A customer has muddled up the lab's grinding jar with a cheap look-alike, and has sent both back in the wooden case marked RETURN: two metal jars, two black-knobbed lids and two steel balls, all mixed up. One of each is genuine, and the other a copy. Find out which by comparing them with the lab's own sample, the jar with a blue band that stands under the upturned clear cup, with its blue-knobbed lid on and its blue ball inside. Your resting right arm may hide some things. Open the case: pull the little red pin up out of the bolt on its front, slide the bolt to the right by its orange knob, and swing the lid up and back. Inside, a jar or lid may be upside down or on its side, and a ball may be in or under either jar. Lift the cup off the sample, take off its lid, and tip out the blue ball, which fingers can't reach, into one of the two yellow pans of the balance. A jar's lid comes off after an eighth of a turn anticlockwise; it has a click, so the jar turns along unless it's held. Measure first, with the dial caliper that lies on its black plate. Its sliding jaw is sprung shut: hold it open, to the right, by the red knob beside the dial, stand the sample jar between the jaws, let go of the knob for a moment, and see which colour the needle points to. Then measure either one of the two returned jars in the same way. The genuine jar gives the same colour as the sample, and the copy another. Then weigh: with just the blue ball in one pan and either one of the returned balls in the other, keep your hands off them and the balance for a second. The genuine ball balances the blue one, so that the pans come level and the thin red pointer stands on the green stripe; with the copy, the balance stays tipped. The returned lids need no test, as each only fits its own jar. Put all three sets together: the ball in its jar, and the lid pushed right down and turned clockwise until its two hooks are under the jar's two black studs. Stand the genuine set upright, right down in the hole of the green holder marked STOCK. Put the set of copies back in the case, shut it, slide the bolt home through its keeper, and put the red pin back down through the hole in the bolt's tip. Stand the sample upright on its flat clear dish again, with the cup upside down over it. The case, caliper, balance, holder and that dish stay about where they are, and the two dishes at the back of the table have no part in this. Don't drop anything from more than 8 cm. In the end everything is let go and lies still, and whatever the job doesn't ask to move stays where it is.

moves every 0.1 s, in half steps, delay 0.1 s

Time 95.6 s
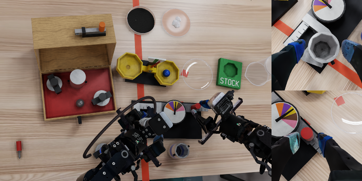C574 R584708280452572550572500569027e632635220 L554706267557570543560500420057e489651209

R496498502
hold
hold
hold
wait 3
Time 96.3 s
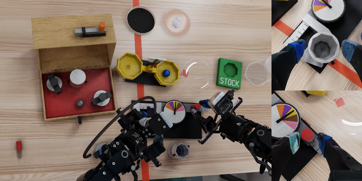C574 R584708280451571551572500569027e632635220 L554706267557570543560500420057e489651209

hold
hold
hold
hold
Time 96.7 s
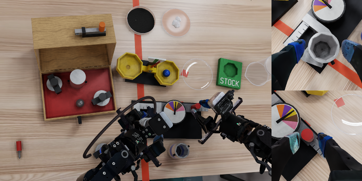C574 R584708280451571551572500569027e632635220 L554706267557570543560500420057e489651209

hold
hold
R498498500 L494500498
R496498502 L488502493
R498498500500500500473 L490502496500500500460
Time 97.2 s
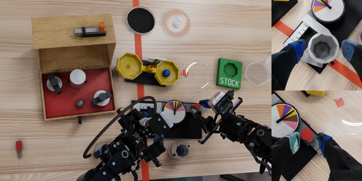C574 R584708280451571551572500569027e632635220 L554705267557570543560500420057e488650209

R500500500500500500473 L492504496500500502460
R502500500500502498485 L496502498500500500460
R502500500500502498485 L496502498500500500460
R502502500500502498485 L496502498500500500460
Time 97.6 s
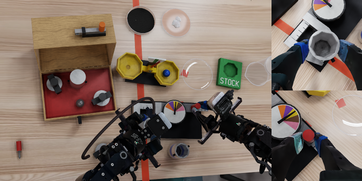C574 R583708280451571550572500570016e632635220 L553705267557570543560500420043e488650208

L496502498500500500460
R504502500
R506502498
R510502496
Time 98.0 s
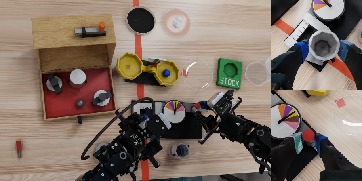C574 R583708280451571550572500570016e632635220 L553705266557569544560500420043e488650208

R510504494
R508504494
R506504494
R504502496 L498492500
